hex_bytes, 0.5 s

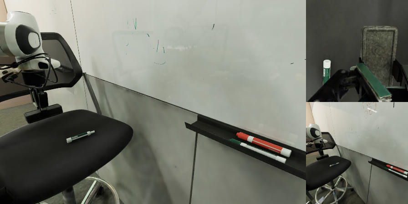R -438 295 637, -2 100 -1, -70 -1 71, 47. Camera 301, 0 37 93, 100 0 0

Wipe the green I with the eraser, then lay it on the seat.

82C80FA3D7F78067F8EBB
